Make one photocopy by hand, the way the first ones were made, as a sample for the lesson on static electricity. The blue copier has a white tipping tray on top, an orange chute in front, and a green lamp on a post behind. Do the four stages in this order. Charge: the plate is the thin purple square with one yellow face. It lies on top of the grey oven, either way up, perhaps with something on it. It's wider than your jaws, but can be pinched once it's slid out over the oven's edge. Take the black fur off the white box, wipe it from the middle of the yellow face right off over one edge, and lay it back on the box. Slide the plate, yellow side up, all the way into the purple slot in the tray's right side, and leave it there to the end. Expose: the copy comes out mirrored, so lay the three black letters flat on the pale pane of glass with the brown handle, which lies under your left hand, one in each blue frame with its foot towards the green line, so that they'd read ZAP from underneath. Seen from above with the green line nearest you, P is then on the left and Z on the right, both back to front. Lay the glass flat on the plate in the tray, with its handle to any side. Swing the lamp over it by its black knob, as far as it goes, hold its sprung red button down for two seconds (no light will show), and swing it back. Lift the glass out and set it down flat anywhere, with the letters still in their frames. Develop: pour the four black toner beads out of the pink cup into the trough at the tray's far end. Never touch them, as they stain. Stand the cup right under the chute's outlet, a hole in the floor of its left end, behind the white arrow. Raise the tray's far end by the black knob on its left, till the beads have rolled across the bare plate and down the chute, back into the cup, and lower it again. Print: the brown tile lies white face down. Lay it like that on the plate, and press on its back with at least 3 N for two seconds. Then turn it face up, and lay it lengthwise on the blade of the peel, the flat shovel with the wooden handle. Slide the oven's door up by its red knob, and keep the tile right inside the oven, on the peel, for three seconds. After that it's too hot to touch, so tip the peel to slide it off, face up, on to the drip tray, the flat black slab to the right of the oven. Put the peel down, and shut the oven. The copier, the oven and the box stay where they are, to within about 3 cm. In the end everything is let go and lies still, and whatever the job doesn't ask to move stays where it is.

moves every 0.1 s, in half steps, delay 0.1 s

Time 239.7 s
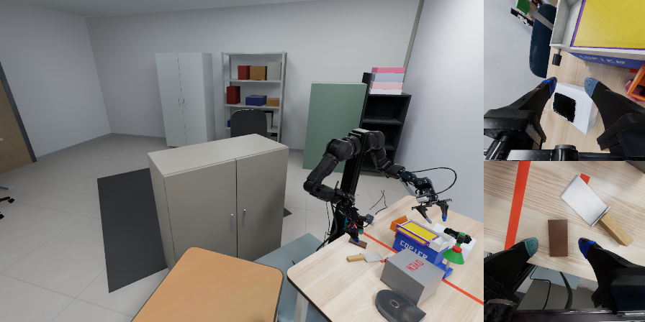C523 R651703479533591474438500422069e585632486 L733671473495561421438561550049e714636563

Re494508523 L501508552529478518500
Re492508529 L495510550529480518500
L496508551528480519500
L501506552528478519500
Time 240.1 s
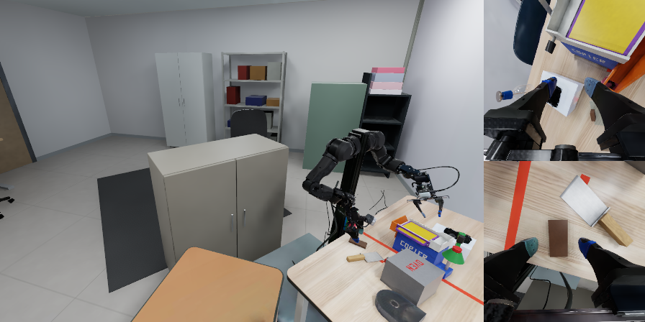C523 R651703479533591474438500422069e584633489 L731671481495572431422540548049e717632568

L501508552528478519500
Re496506524 L503504548526478518500e524462519
Re495508528 L503504546525480517500e528454519
L504506544525484513500
